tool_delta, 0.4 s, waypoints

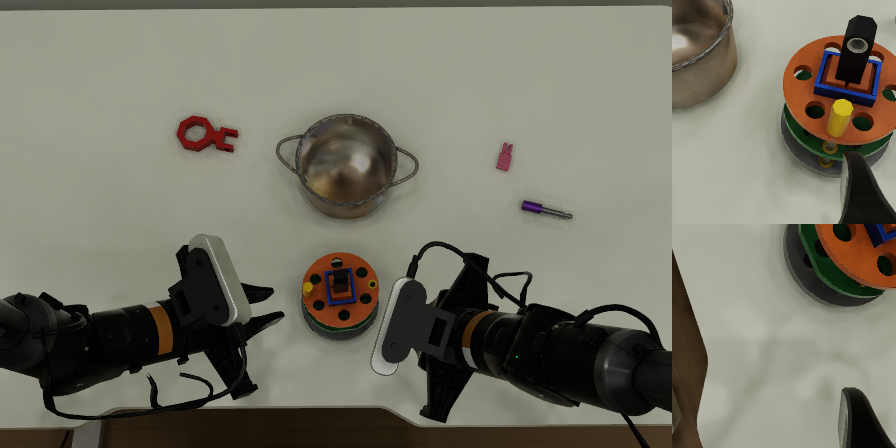R 94 766 183, -33 89 30, 29 -21 93, 29. L -76 766 206, 73 60 34, 41 2 -91, 20. Camera 885, 0 93 37, 100 0 0

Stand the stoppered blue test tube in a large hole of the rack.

R463517473511455445499 L502506496496503501501
